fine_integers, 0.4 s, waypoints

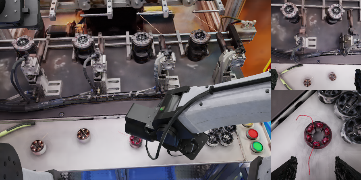R 164 -97 33, 39 -36 -84, -71 -71 -3, 48. L 276 263 320, 50 -1 -87, 0 -100 2, 94. Camera -117 56 622, 60 -3 -80, -6 -100 0
16441,-9714,3303,26265,-11008,7767,4762,27579,26345,31964,30189,125,8072,9400

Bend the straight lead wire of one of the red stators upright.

16559,-9665,3840,25287,-10390,9143,4834,27579,26342,31971,30187,121,8075,9400
